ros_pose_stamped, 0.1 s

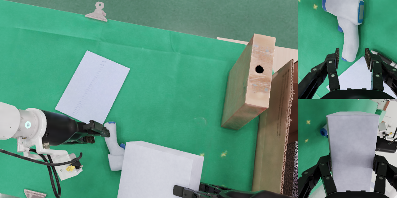R 316 -137 188, 7 89 -46, -29 46 84, 64. L 406 98 70, 16 -41 -90, -41 80 -44, 47. Camera 283 -66 895, 29 6 -95, 21 -98 0
right_pose: {position: {x: 0.3160, y: -0.1373, z: 0.1882}, orientation: {x: -0.105, y: 0.847, z: 0.510, w: 0.107}}
right_gripper: {position: 0.0640}
left_pose: {position: {x: 0.4063, y: 0.0976, z: 0.0696}, orientation: {x: -0.224, y: 0.947, z: -0.226, w: 0.033}}
left_gripper: {position: 0.0474}

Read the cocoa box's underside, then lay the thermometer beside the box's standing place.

right_pose: {position: {x: 0.3163, y: -0.1350, z: 0.1921}, orientation: {x: -0.105, y: 0.844, z: 0.515, w: 0.107}}
right_gripper: {position: 0.0218}
left_pose: {position: {x: 0.4074, y: 0.0916, z: 0.0583}, orientation: {x: -0.195, y: 0.953, z: -0.226, w: 0.042}}
left_gripper: {position: 0.0484}
